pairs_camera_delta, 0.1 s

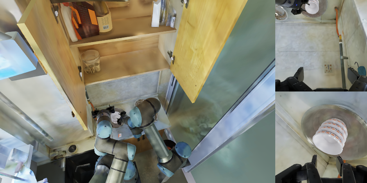R -193 257 1452, -51 -2 86, -40 89 -22, 42. L -241 113 993, -25 -26 93, -95 23 -19, 88. Camera 1470, 0 -65 -76

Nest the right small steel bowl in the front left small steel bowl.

R: position x=+3 y=-1 z=+2 rotation rx=-0.6 ry=+0.0 rz=+1.1 | L: position x=+0 y=+0 z=+0
